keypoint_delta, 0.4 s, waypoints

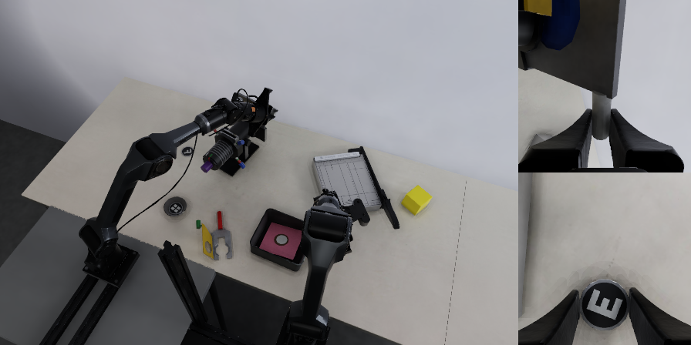R 264 1124 549, 35 93 8, 24 -1 -97, 45. L 43 954 915, 58 59 57, 34 -81 49, 15. Camera 1154, 0 82 58, 100 0 0

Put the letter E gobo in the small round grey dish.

R501490504514497460493498546 L500500500495512493505488507
